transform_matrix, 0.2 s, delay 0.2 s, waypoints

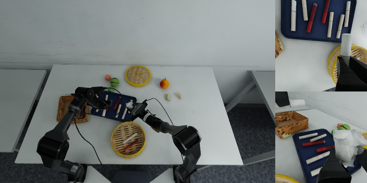R 364 3 149, 65 71 -26, 75 -65 10, 44. L 322 156 206, 15 -26 -95, -10 -96 25, 14. Camera -103 -31 1045, 54 -1 -84, 1 -100 2
right matrix: 0.098 0.749 0.655 0.364 0.266 -0.654 0.708 0.003 0.959 0.104 -0.263 0.149; gripper: 0.044
left matrix: 0.984 -0.099 0.147 0.322 -0.058 -0.964 -0.259 0.156 0.167 0.247 -0.955 0.206; gripper: 0.014

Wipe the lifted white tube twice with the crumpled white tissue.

right matrix: 0.101 0.681 0.725 0.365 0.248 -0.723 0.644 -0.067 0.963 0.115 -0.242 0.169; gripper: 0.038
left matrix: 0.987 -0.051 0.153 0.341 -0.031 -0.991 -0.129 0.226 0.158 0.123 -0.980 0.186; gripper: 0.000
